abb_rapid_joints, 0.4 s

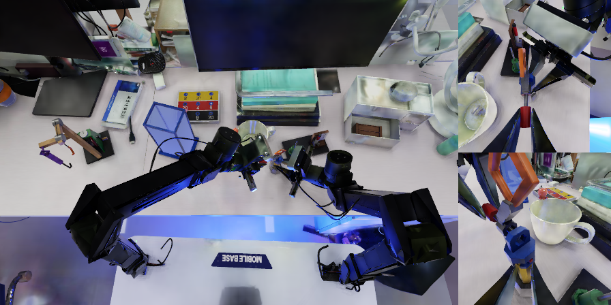R joints 11 97 26 43 -50 -25, 308 -107 58, 39 86 -33, 92 -40 4, 17. L joints -40 98 61 -5 20 19, 291 -49 114, 26 -74 -63, -94 -34 1, 12. Camera 7 5 866, 38 5 -92, 5 -100 -4
T_ROB_R: MoveAbsJ [11.4,96.9,26.1,43.0,-50.1,-25.4], vmax, fine, tool0;
T_ROB_R: g_MoveTo 17.1;
T_ROB_L: MoveAbsJ [-40.2,98.3,61.1,-4.5,19.8,19.3], vmax, fine, tool0;
T_ROB_L: g_MoveTo 12.3;

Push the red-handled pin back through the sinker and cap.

T_ROB_R: g_MoveTo 0.0;
T_ROB_L: MoveAbsJ [-41.1,100.7,63.7,-4.6,19.3,18.7], vmax, fine, tool0;
T_ROB_L: g_MoveTo 0.0;
